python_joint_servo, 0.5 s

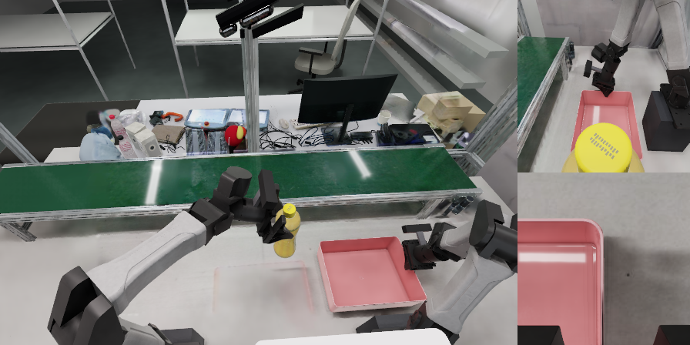R joints -37 118 42 2 -11 -36, 237 -504 81, 33 0 -94, 1 -100 1, 24. L joints -40 87 71 -14 44 21, 251 -13 431, 3 -93 -36, -100 -4 2, 61. Camera -76 74 1013, 67 -3 -75, -6 -100 -1
right.servo_j([-0.651, 2.067, 0.728, 0.041, -0.197, -0.633])
right.gripper.move(0.024)
left.servo_j([-0.690, 1.515, 1.231, -0.250, 0.769, 0.369])
left.gripper.move(0.061)

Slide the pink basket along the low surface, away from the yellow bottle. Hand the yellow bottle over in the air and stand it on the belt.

right.servo_j([-0.653, 2.066, 0.729, 0.019, -0.215, -0.629])
right.gripper.move(0.022)
left.servo_j([-0.690, 1.512, 1.232, -0.250, 0.769, 0.369])
left.gripper.move(0.045)
